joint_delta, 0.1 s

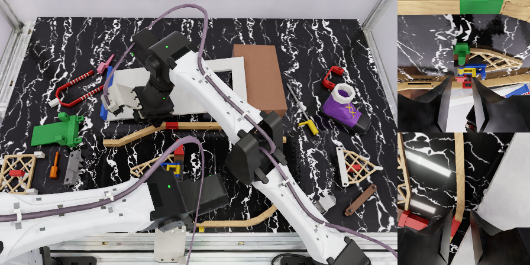R joints 43 160 166 -85 -27 -71, 362 95 56, -19 44 -88, 90 44 2, 23. L joints -71 97 62 -51 -14 109, 177 32 64, 25 2 -97, -1 100 2, 27. Camera -10 -11 724, 45 -1 -89, 0 -100 1

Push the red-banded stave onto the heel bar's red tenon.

R501502502499501507499 L502505505510502504501
